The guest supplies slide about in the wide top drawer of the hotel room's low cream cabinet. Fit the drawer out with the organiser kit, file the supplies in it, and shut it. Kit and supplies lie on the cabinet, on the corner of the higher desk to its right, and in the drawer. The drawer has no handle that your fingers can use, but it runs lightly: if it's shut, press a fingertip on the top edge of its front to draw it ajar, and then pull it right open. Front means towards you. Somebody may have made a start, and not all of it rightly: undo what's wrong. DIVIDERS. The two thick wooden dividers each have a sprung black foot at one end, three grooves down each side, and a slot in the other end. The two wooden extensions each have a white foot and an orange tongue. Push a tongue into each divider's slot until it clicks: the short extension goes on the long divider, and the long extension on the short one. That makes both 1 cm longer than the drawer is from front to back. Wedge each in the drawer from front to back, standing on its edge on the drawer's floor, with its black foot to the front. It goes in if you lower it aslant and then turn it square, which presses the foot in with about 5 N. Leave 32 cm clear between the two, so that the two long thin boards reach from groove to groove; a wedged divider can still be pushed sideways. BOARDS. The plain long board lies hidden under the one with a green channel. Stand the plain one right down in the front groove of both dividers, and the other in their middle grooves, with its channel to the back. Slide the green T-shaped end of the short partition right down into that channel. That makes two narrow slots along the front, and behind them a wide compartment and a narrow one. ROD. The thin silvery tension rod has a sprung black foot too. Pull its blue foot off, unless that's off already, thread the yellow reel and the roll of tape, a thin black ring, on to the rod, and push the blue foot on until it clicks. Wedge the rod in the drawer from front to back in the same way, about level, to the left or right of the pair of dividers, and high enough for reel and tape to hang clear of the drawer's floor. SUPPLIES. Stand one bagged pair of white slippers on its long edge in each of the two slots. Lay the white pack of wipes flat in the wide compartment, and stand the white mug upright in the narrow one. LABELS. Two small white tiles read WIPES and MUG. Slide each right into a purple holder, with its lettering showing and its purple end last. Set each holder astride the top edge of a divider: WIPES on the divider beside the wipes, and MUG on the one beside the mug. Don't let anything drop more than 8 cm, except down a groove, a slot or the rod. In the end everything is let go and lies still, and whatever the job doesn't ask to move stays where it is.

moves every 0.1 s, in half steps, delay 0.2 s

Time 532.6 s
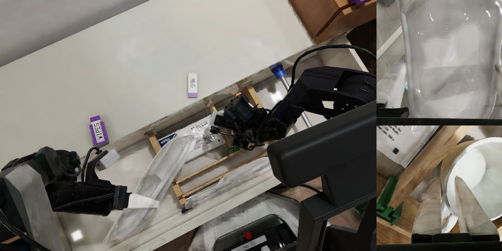C579 R537723290485597521530484594017 L479663236579559486561422513086

R497402490500496500500
R485412472501482503500
R474420459501472507500
R466424447501466507540
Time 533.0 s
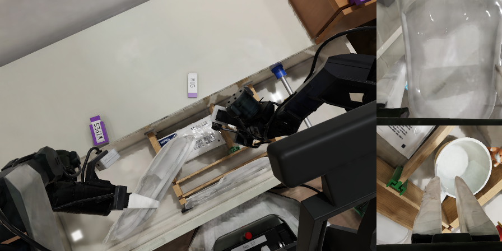C579 R535703289482596523527483595017 L479663236579559486561422513086

R462424445501464507540
R457426446503462508526
R457428446503462510508
R457434446503464510500
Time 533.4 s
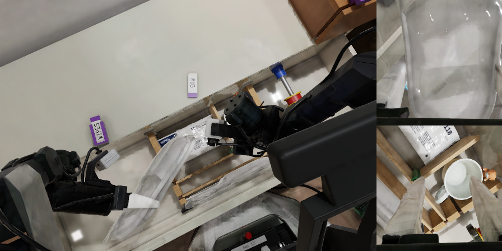C579 R527689281472594520507481598053 L479663236579559486561422513086

R457436448504464510500
R455438447504462510500
R455440447503462510500
R452446448503464510500
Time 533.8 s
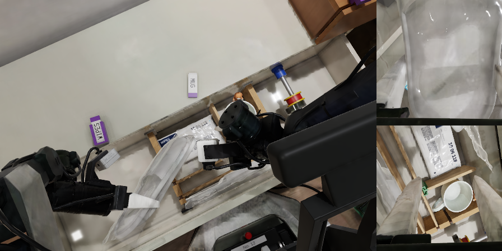C579 R518674271460591516484476596058 L479663236579559486561422513086

R452448448504464510500
R453452446504462510500
R455456447503462510500
R454460449503462510500
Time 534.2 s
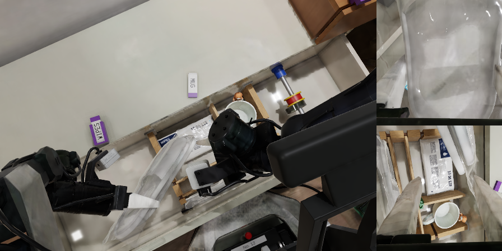C579 R509662262450586508463471588058 L479663236579559486561422513086

R453466446505462509500
R459476447504466506500
R467486454502472505500
R473492465500478504500
